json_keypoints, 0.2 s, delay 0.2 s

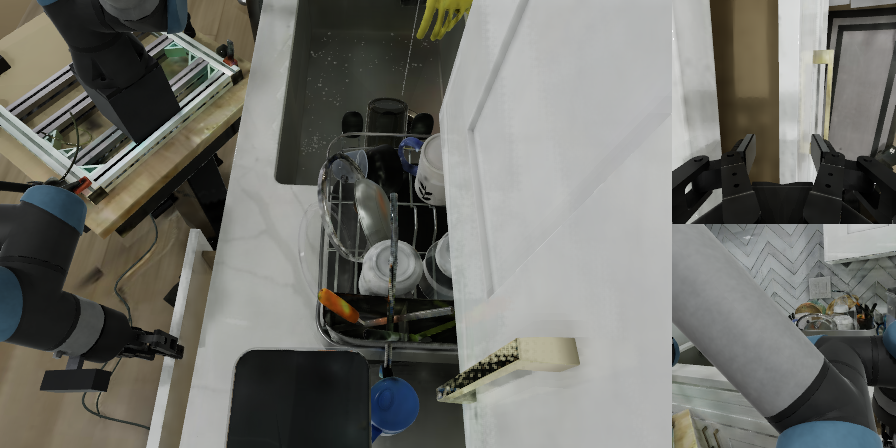R 552 -326 212, 27 22 -94, -72 -59 -35, 50. Camera 866 -243 951, -30 34 -89, 75 66 -1
{"arm": {"points": [519.3, -353.1, 324.6, 577.4, -305.7, 224.6, 526.9, -347.2, 200.0]}}

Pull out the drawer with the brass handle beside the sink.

{"arm": {"points": [520.3, -352.4, 298.1, 577.6, -305.5, 197.4, 527.0, -347.1, 173.4]}}
